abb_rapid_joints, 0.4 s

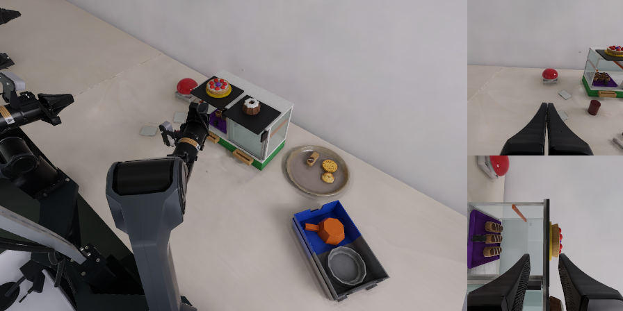R joints 38 119 -56 22 -58 -102, 423 29 193, 89 46 -1, 1 1 100, 34. L joints -5 7 -8 13 23 -14, 180 313 242, 97 4 -23, 4 -100 -1, 0. Camera 44 -403 698, 48 40 -78, 65 -76 0
T_ROB_R: MoveAbsJ [37.8,118.8,-56.3,22.3,-58.0,-102.3], vmax, fine, tool0;
T_ROB_R: g_MoveTo 33.9;
T_ROB_L: MoveAbsJ [-4.5,6.7,-8.3,13.1,22.6,-13.8], vmax, fine, tool0;
T_ROB_L: g_MoveTo 0.0;

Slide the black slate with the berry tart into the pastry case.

T_ROB_R: MoveAbsJ [37.4,119.3,-58.0,22.6,-57.1,-102.7], vmax, fine, tool0;
T_ROB_R: g_MoveTo 34.5;
